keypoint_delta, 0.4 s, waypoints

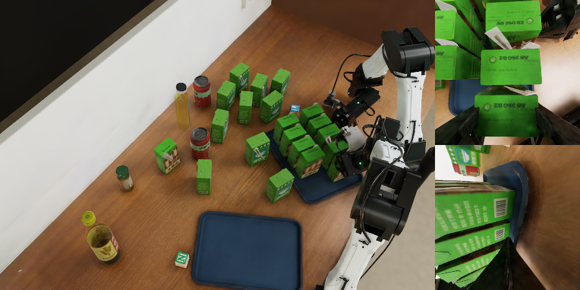R 371 1080 821, -74 48 -47, 40 88 26, 0. L 380 1023 659, -21 86 46, 91 1 41, 53. Camera 1101, 0 82 58, 100 0 0

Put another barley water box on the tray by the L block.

R504504497510513496512512497 L499501500482500493514500507
